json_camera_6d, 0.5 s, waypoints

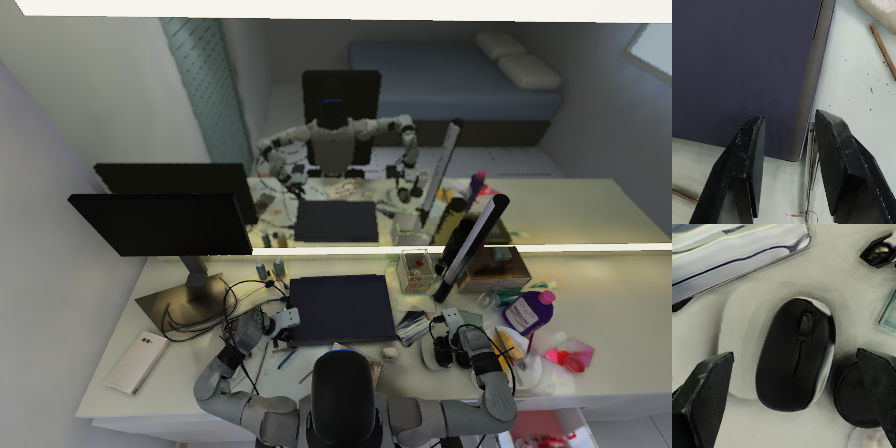R 344 368 915, -6 40 92, 98 -13 12, 69. L -136 351 930, 55 47 69, 27 68 -68, 25. Camera 995, 2 -65 -76
{"right": {"position": [0.344, 0.368, 0.915], "rotation": [-0.164, -0.910, 0.381, 0.985, -0.127, 0.120], "gripper": 0.069}, "left": {"position": [-0.136, 0.351, 0.930], "rotation": [0.789, -0.563, -0.246, 0.271, 0.678, -0.683], "gripper": 0.025}}

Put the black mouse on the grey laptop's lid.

{"right": {"position": [0.353, 0.373, 0.921], "rotation": [-0.064, -0.897, 0.438, 0.997, -0.040, 0.064], "gripper": 0.068}, "left": {"position": [-0.154, 0.361, 0.915], "rotation": [0.858, -0.479, -0.186, 0.246, 0.701, -0.670], "gripper": 0.018}}
